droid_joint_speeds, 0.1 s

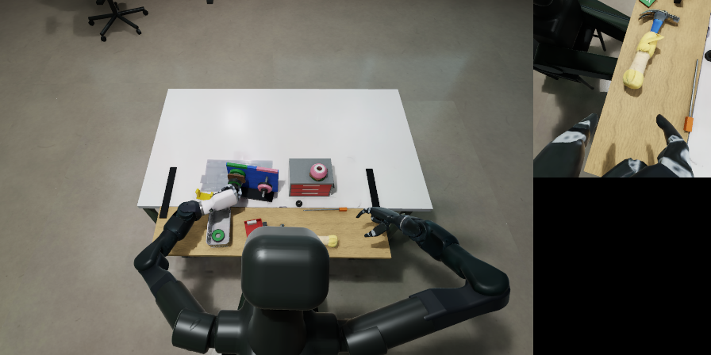R joints -85 -88 104 -10 38 -4 10, 389 -305 179, -17 47 -87, 95 30 -2, 66, tips 8 80 176, 8 162 189, -5 90 119, -23 94 124, -42 95 121. L joints -48 46 -48 25 115 5 47, 574 195 124, 97 -13 -20, -13 -99 1, 29, tips -14 109 165, -14 163 173, 1 110 113, 22 112 112, 38 116 113. Camera -89 12 1257, 53 4 -85, 4 -100 -1

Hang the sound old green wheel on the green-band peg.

[0.00, 0.00, 0.00, 0.00, 0.00, 0.00, 0.00, 0.23, 0.000, 0.000, 0.000, 0.000, 0.000, 0.000, 0.000, 0.000, 0.000, 0.000, 0.000, 0.000, 0.000, 0.000, 0.000, -0.08, -0.08, -0.01, 0.19, 0.01, 0.01, 0.09, 1.00, 0.000, 0.000, 0.000, 0.000, 0.000, 0.000, 0.000, 0.000, 0.000, 0.000, 0.000, 0.000, 0.000, 0.000, 0.000]
